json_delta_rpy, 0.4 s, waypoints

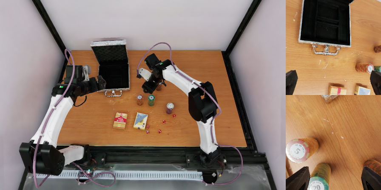R 385 -14 110, 16 32 -93, 87 -49 -2, 62. L 324 248 222, 62 -24 -75, 9 -92 37, 89. Camera -172 -6 965, 51 2 -86, 1 -100 -2

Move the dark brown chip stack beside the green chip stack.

{"right": {"position": {"x": 37.6, "y": -53.4, "z": 27.8}, "rotation": {"roll": 0.1, "pitch": -1.9, "yaw": -12.9}}, "left": {"position": {"x": 0.1, "y": 0.0, "z": 0.2}}}
